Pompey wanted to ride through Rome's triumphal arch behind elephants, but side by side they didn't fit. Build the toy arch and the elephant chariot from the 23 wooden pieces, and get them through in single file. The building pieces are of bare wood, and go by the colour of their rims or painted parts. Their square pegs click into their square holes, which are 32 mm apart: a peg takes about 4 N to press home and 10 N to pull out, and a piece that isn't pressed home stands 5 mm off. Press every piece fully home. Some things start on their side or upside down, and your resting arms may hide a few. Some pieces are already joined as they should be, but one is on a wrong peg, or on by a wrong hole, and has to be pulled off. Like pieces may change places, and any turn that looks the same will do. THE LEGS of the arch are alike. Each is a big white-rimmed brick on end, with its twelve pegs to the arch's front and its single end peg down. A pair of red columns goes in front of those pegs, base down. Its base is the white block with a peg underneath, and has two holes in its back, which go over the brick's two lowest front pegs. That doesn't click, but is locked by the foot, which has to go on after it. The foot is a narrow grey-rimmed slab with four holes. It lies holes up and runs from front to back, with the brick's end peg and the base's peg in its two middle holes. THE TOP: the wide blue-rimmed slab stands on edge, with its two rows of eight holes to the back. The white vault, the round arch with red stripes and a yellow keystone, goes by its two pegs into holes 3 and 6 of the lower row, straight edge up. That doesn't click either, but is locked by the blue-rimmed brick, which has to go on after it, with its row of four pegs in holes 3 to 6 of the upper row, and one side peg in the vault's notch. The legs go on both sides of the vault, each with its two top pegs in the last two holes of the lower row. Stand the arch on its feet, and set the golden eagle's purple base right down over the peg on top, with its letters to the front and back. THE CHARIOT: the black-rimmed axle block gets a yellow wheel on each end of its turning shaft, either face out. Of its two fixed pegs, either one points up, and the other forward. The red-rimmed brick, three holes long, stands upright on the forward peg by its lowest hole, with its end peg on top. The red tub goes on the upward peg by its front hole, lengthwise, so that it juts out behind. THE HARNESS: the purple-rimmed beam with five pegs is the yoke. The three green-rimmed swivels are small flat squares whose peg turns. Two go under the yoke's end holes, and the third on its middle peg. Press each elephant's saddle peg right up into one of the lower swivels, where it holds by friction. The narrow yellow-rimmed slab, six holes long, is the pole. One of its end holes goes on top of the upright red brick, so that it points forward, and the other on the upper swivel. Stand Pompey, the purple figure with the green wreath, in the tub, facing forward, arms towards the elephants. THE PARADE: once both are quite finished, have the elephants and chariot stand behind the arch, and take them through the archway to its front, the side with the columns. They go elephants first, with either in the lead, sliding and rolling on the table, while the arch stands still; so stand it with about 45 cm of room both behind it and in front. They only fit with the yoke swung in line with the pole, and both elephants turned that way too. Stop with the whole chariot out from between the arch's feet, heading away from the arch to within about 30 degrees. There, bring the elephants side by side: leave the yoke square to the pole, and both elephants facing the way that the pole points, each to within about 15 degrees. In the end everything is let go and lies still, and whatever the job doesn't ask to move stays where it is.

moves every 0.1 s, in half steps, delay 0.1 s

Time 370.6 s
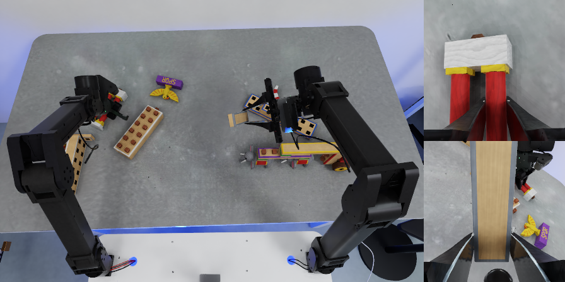C567 R519666340409542502481454587031 L411711378503584554585526455018

R478532546495512493490 L500488498
R475530548495512495490 L507470495
R470534555495514497490 L514452493
R462544563493518494490 L519436496
R473530548497514495490 L513448499
